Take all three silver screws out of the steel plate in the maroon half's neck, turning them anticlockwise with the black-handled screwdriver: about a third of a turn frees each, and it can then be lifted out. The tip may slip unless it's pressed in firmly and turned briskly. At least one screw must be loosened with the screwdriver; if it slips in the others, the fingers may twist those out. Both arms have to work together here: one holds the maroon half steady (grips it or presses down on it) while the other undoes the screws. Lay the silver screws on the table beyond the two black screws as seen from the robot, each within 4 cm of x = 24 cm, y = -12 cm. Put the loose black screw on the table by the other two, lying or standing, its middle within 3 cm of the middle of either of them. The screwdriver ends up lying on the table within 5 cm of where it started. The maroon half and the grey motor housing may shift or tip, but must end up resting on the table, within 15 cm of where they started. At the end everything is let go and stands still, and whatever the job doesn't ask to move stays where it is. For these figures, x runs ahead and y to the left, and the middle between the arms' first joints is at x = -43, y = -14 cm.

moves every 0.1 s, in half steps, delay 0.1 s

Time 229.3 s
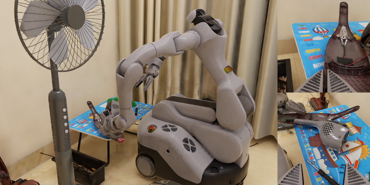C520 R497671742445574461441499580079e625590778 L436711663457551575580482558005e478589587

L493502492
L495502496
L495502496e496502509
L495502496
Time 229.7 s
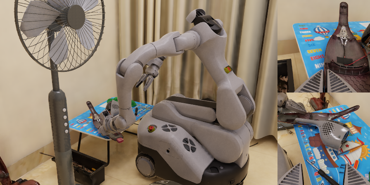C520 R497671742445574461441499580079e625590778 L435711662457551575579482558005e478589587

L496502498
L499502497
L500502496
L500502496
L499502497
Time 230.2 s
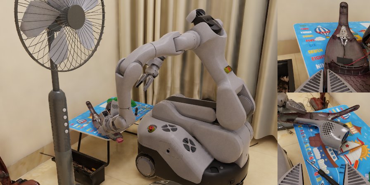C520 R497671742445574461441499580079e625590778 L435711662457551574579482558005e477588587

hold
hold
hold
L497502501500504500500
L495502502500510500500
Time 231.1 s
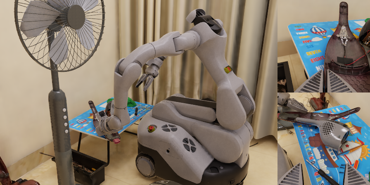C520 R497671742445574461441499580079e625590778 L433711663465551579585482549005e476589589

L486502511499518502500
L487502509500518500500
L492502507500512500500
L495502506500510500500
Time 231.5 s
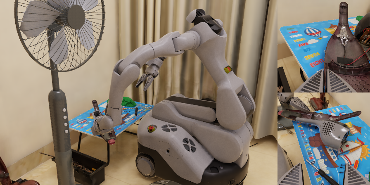C520 R497671742445574461441499580079e625590778 L430711664475551582591482539005e475591593

L497502507500512500500
L494502508500512500500
L494502508500512500500
L495502506498512499500
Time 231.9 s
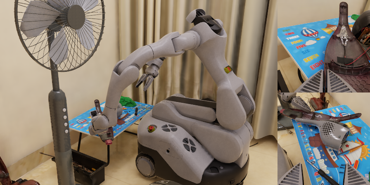C520 R497671742445574461441499580079e625590778 L429711665481551584593483531005e475593595

L497502505498508499500
hold
hold
hold
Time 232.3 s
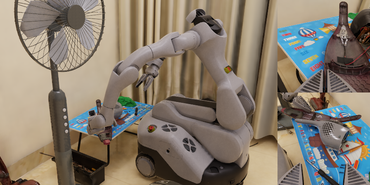C520 R497671742445574461441499580079e625590778 L428711665485551584595483527005e475594597

hold
L502500501500500500514
L502500501500500500514
L504500502502500501510
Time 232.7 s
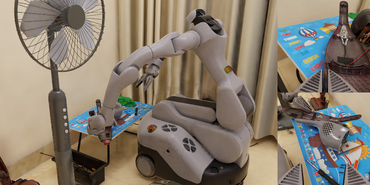C520 R497671742445574461441499580079e625590778 L428712665485551584594482528012e475594597

hold
hold
L496496503
L496496503
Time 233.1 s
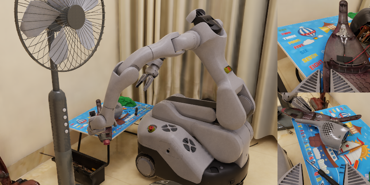C520 R497671742445574461441499580079e625590778 L428712665485551584594482528017e475594597

L499484493
L503474484
L506468474
L506464472499500502500
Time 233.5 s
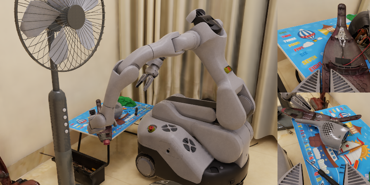C520 R497671742445574461441499580079e625590778 L429709664485551585595482527017e475591594

L527472475499502513500
L542480482499504522500
L560484490498508528500
L561488493497508530500
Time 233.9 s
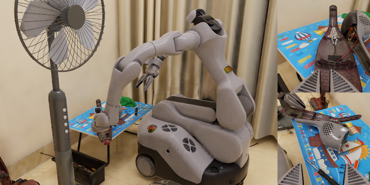C520 R497671742445574461441499580079e625590778 L438705659482551584597496523017e476586588

L536490499500504520500
L531492499501504516500
L540498494499506517500
L544502492498504514500e514502475
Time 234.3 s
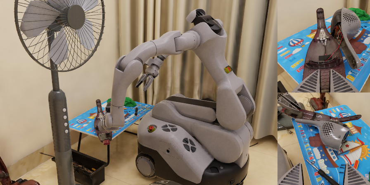C520 R497671742445574461441499580079e625590778 L445704659479549585598509519017e478585585

L531500495499502513500e514500475
L525504490498500510500
L523506489498502508500
L517504492499502506500
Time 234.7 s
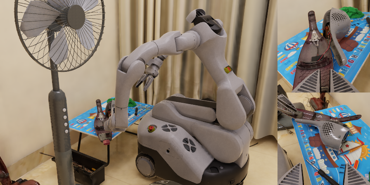C520 R497671742445574461441499580079e625590778 L451703659477547585597518517017e480585582

L515504496500502504500
L512502497500500504500
L514502498498502504500
L514502498498502504500
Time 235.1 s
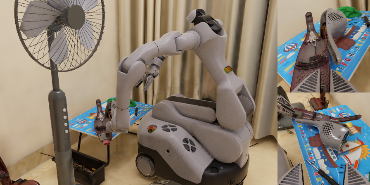C520 R497671742445574461441499580079e625590778 L455704658476547585596522515017e480586581

L511500496499500506500
L507502494
L504504495
L502504496
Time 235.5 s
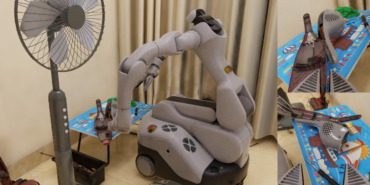C520 R497671742445574461441499580079e625590778 L456703658475546585596524515017e481586581

L501504498
hold
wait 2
L496510509
L493518519
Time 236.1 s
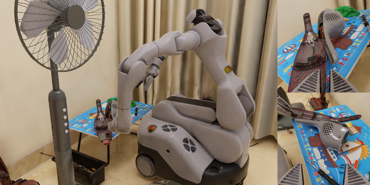C520 R497671742445574461441499580079e625590778 L456704658475546585596524515017e480586581

L494524526
L497524525501502498500
L497520521
L503512512
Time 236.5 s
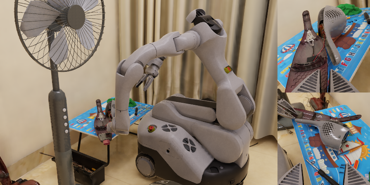C520 R497671742445574461441499580079e625590778 L453708662475546585596525515017e478590586

L504510511
L498508510
L498508510
L498508508
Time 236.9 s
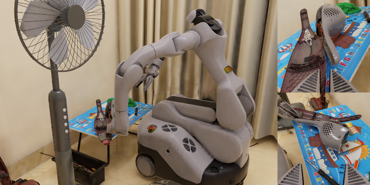C520 R497671742445574461441499580079e625590778 L454710664476546585596524514017e478592589

L497504505
L497504505
L497506507
L498506510
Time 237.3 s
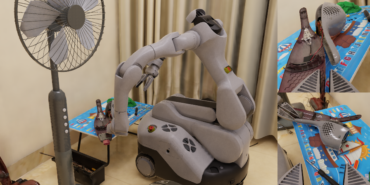C520 R497671742445574461441499580079e625590778 L453711666476546585596524514017e477594590

L499504506
hold
hold
hold
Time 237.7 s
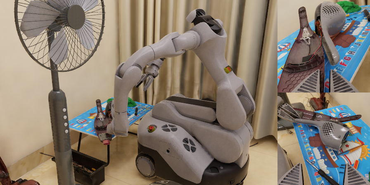C520 R497671742445574461441499580079e625590778 L453712667476546585596524514017e477595591

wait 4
L500500500501500498483
L500500500500500500483
L503500499500502500495
L503500499498500499495
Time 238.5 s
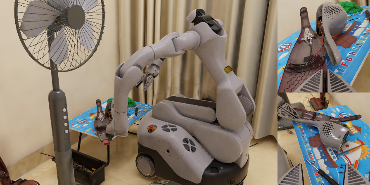C520 R497671742445574461441499580079e625590778 L453712667476546586596524514006e477595591

L502500501498500499495
hold
hold
hold
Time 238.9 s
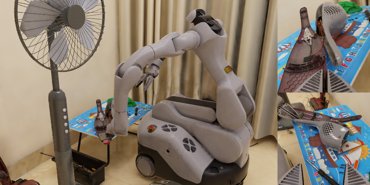C520 R497671742445574461441499580079e625590778 L453712667476546585596524514006e477594591

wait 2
L498496499501500494495
L496490498503500488495
L494484499505500480495
L489478499505500476495
L489476499505502476495
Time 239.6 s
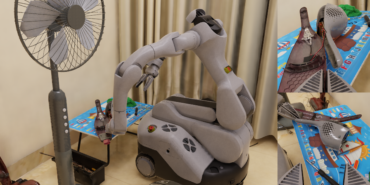C520 R497671742445574461441499580079e625590778 L453710666483547586598510514006e477592590

L487474500504500478495
L487478499504500478495
L487478500505498476495
L488478501505498476495
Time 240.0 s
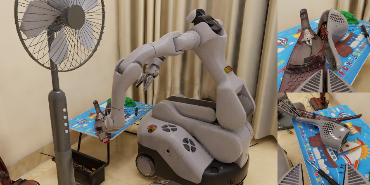C520 R497671742445574461441499580079e625590778 L452706666491547588599494514006e477589589

L487478500502500477495
L488478503502500477495
L483478503505498476495
L486478502505496476495
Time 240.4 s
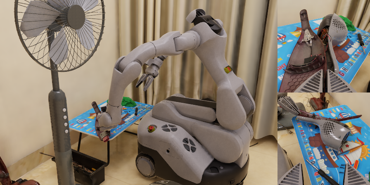C520 R497671742445574461441499580079e625590778 L450701666499546589596474514006e476586588

L491484500502496477495
L495484502504492478495
L495482506506488478495
L502484505506486478495
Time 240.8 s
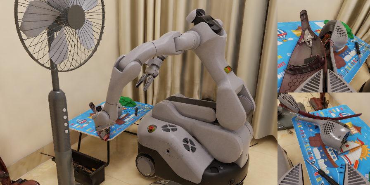C520 R497671742445574461441499580079e625590778 L450699666503544590590460517005e476584587

L503484508505484480495
L502484510505484480495e499488497
L501486507506484478495e497492501
L500482513507486481495
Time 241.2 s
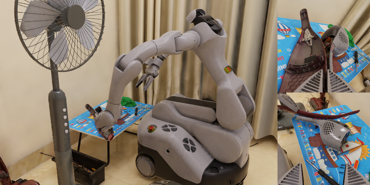C520 R497671742445574461441499580079e625590778 L451697666499541591581447525005e477583585

L503486512508486482495
L502490505508488484495
L505494504504490486495
L503496504502494492495
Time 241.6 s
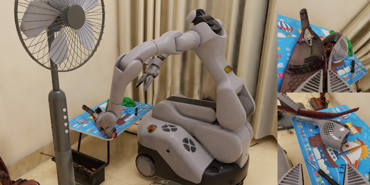C520 R497671742445574461441499580079e625590778 L452694668496537593572437529005e477582585

L496494503
L495498502
hold
hold
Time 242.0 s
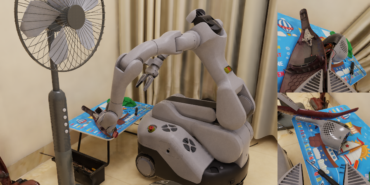C520 R497671742445574461441499580079e625590778 L451694668495537593570435530005e477582584

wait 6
L501496503504496497495
L504496506505492494495
L509496509508488488495
L507494508509486485495
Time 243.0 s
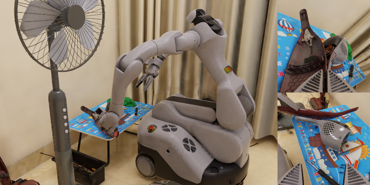C520 R497671742445574461441499580079e625590778 L451693669492535593566432531005e478582584

L509494509509486485495
L511496510508486484495
L513494510508484484495
L511494510510484483495
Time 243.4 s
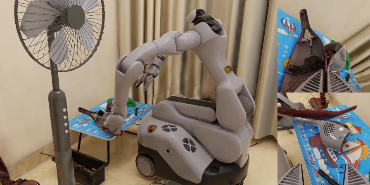C520 R497671742445574461441499580079e625590778 L453692671486530594555423533005e478584584

L508496511510484483495e496512514
L511498510509486485495e494512517
L509494518511488485495
L510494516511488485495
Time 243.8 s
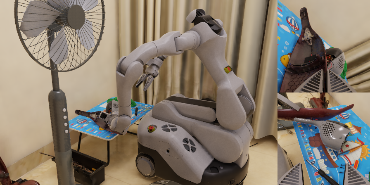C520 R497671742445574461441499580079e625590778 L453691673478526594542415533005e478586585

L515500511511488485495
L513500510512486484495
L511502510512488484495
L513500510512488484495
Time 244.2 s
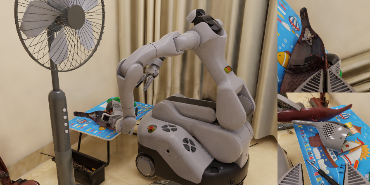C520 R497671742445574461441499580079e625590778 L454690676471520594529409529005e478589586

L514502509511488485495
L514502509511488485495
L512502508510490487495
L512500508510494489495
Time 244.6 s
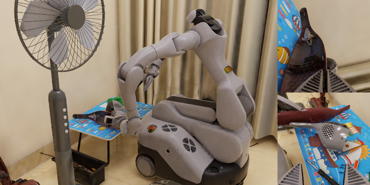C520 R497671742445574461441499580079e625590778 L454689677464516592518404523005e478593587

L509502504505498494495
L506502501
hold
hold
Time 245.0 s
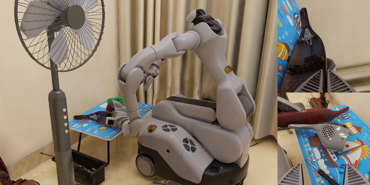C520 R497671742445574461441499580079e625590778 L455690678463514592514403520005e479595588

hold
L500498500504500497495
L499498497507500494495
L497498492511500492495
L495498491512500488495e511516490
L498500490515500487495e515520487
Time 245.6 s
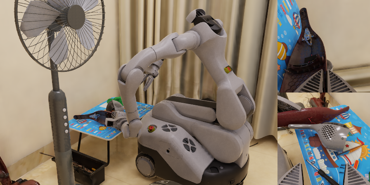C520 R497671742445574461441499580079e625590778 L454688678463510593510402514005e479596589

L503510479513500486495
L506514478513500486495
L501504489514500489495
L501504494516500490495e518534495
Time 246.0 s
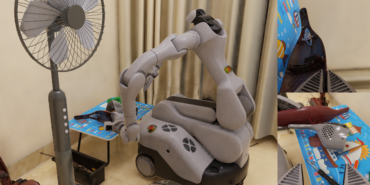C520 R497671742445574461441499580079e625590778 L453688675464503593502400504005e481601588

L499502493517498488495e530538479
L513522477513498486495
L517530473513500486495
L517530477513500486495
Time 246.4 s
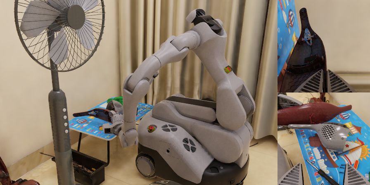C520 R497671742445574461441499580079e625590778 L450685676463492592497401490005e486608586

L524540472511500485495
L525532481507500490495
L522534482505500489495
L513518491508500493495
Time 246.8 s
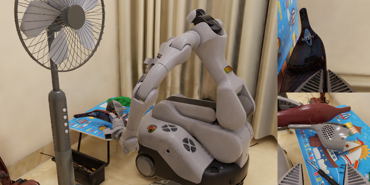C520 R497671742445574461441499580079e625590778 L451688673462486592492402481005e495618583

L509516491505500494495
L517520492
L508508497
hold
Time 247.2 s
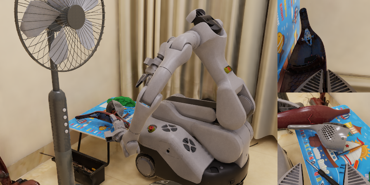C520 R497671742445574461441499580079e625590778 L452690672462485591489403479005e499621583

hold
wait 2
L501498503493500506495
L503498504485500508495
L502498501478500514495
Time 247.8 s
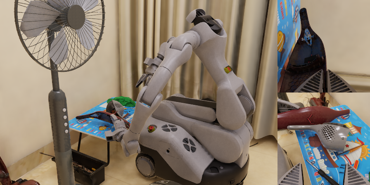C520 R497671742445574461441499580079e625590778 L453690673463487592491402482005e499619581

L503498499472500518495
L501494503469502519495e501438445
L502492505470502517495e501436450
L513502506468502512495
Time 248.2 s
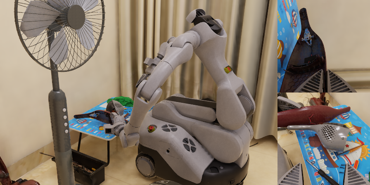C520 R497671742445574461441499580079e625590778 L453688675464499593503400500005e497608572

L512498512466504511495
L499484515467506513495
L499484515467506513495
L496482514467506513495
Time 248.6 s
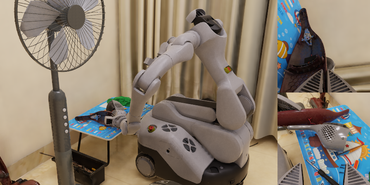C520 R497671742445574461441499580079e625590778 L455688679466521592511404526005e495593567

L497480512466508511495
L506492505465510508495
L528518491457510502495e542450462
L536524490451512501495e538444467
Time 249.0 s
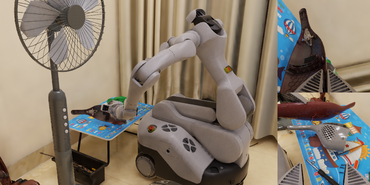C520 R497671742445574461441499580079e625590778 L450680684467529590521409537005e496584564

L531518490448514502495e540452461
L528514491446516503495e537462462
L523510489447516504495e530472470
L520508490454514503495e513480486
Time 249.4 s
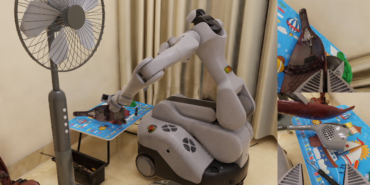C520 R497671742445574461441499580079e625590778 L451679686472550582528423557005e500577560

L514498502463514503495
L501480516470514503495
L498476519471514504495
L498478519469516505495e469496529
